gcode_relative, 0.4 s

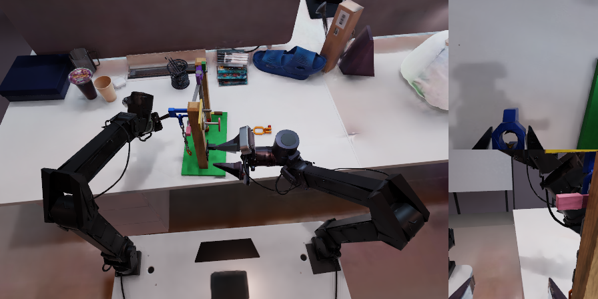R 221 8 232, 9 100 3, 100 -9 -2, 50. L 426 239 131, 60 9 -79, 28 -96 10, 22. Camera -145 8 863, 52 -3 -85, -8 -100 -2

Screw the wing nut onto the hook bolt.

T1 G91 G1 X28.5 Y-20.9 Z-27.2 A-6.0 B1.6 C5.4 S56.3
T2 G91 G1 X-85.3 Y-26.2 Z46.9 A-26.5 B-8.8 C5.3 S0.0
